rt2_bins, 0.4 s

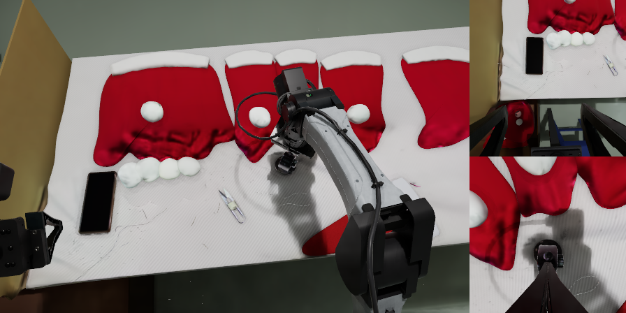R 491 -190 98, 24 -13 -96, -58 -82 -3, 0. L 279 275 320, 48 -1 -88, 1 -100 2, 80. Camera 151 -14 748, 45 -4 -89, -10 -99 -1

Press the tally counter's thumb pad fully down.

0 127 128 112 127 136 127 255 128 128 128 128 128 128 48
